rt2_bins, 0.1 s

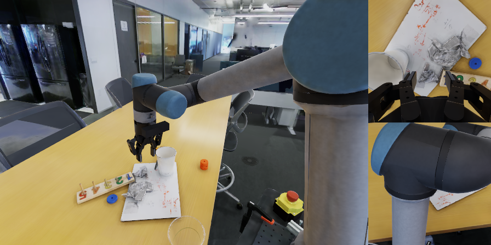R 579 112 150, 5 0 -100, 10 99 1, 48. Camera 105 448 555, 59 -69 -42, -75 -66 3

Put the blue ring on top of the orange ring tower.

0 134 157 107 128 131 137 110
